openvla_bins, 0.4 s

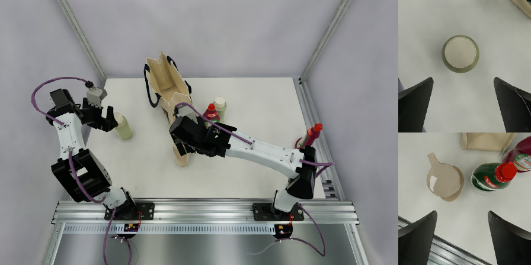R -37 33 807, -32 -18 93, 87 -43 22, 71. L -387 -52 916, 36 -21 91, 90 34 -28, 85. Camera 938, -1 -52 -86

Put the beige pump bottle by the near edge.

119 130 127 126 128 124 214 126 126 131 125 128 136 255
